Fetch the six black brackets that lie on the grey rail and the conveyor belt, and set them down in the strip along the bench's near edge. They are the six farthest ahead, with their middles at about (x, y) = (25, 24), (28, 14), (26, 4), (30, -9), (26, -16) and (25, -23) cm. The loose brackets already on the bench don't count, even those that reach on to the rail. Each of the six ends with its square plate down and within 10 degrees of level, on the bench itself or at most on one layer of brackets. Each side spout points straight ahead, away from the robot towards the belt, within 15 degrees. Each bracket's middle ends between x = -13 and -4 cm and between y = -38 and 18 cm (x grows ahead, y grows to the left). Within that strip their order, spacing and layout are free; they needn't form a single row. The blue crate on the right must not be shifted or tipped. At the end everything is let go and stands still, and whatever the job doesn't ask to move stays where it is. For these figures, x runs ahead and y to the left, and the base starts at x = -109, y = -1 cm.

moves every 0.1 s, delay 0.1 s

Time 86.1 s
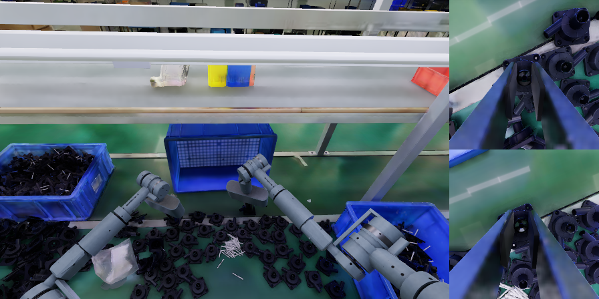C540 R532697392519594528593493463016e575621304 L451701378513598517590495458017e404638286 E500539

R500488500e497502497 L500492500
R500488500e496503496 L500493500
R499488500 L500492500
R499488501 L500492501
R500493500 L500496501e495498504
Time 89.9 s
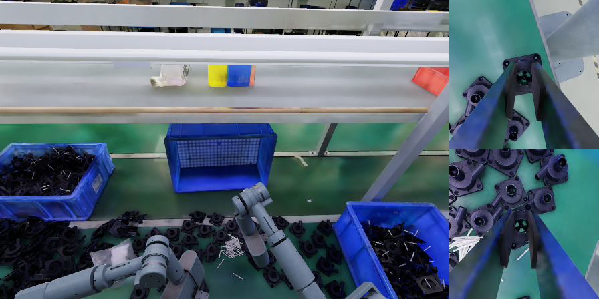C540 R537693331531595495523487403016e567641271 L487696295528594479469488406017e385641279 E500539

R513492437497531494490e491509462
R513491443497529494490e492507466
R511491451498525494490e494505470
R509492459498520495490e495504475
R506494469498515496490e497502481
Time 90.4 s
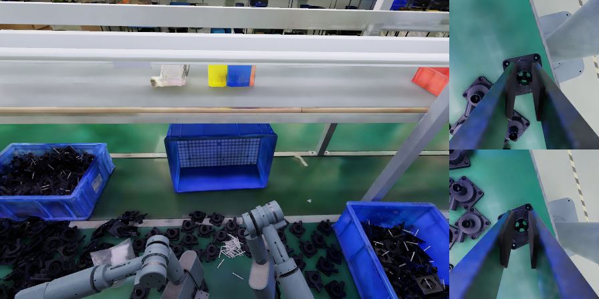C540 R544688299533590472465484408016e563645253 L487696295528594479469488406017e385641279 E500539

R503497482499509498490e498501489
R501499494e499500496
hold
hold
hold
